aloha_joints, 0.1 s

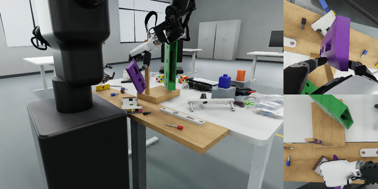R joints 93 -34 -36 96 -119 -40 29, 244 -64 202, 1 24 -97, -46 86 21, 14, tips -3 119 202, -4 154 207, -13 120 143, -34 125 145, -52 130 146. L joints 20 45 -62 -88 -13 -29 22, 260 224 162, 53 -75 40, 39 -20 -90, 24, tips 11 113 206, 12 158 210, 20 120 144, 41 126 145, 59 131 145. Camera -231 -769 348, 55 78 -30, 81 -58 -1
[0.354, 0.784, -1.082, -1.542, -0.224, -0.510, 0.383, 0.23, 0.011, 0.113, 0.206, 0.012, 0.158, 0.210, 0.020, 0.120, 0.144, 0.041, 0.126, 0.145, 0.059, 0.131, 0.145, 1.630, -0.589, -0.635, 1.677, -2.071, -0.690, 0.501, 0.14, -0.003, 0.119, 0.202, -0.004, 0.154, 0.207, -0.013, 0.120, 0.143, -0.034, 0.125, 0.145, -0.052, 0.130, 0.146]

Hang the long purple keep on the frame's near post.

[0.392, 0.788, -1.066, -1.546, -0.318, -0.555, 0.429, 0.29, 0.011, 0.113, 0.206, 0.012, 0.157, 0.210, 0.020, 0.120, 0.144, 0.041, 0.126, 0.145, 0.059, 0.131, 0.145, 1.531, -0.580, -0.498, 1.700, -2.092, -0.661, 0.486, 0.00, -0.003, 0.118, 0.203, -0.004, 0.154, 0.208, -0.013, 0.120, 0.143, -0.034, 0.125, 0.145, -0.052, 0.130, 0.146]
